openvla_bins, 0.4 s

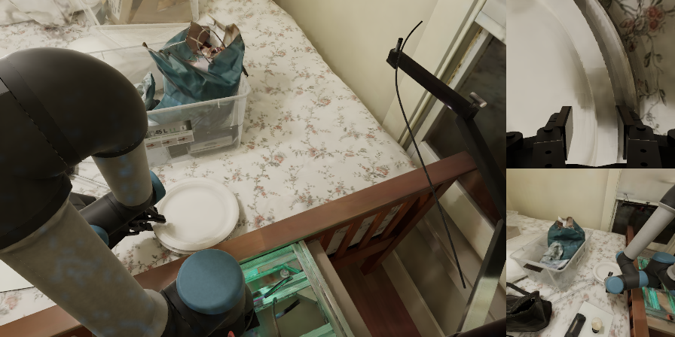R -272 152 903, 57 26 78, -72 63 31, 31. Camera 881, 0 -59 -80

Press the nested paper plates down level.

114 129 120 128 128 128 92
